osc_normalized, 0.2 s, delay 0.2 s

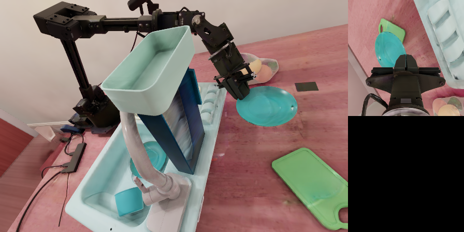R 470 -73 143, 44 -39 -81, -61 54 -58, 4. Camera 440 -325 378, -32 62 -72, 94 15 -29

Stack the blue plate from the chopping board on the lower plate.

[-0.146, 0.100, 0.069, 0.056, 0.044, 0.005, 0.99]
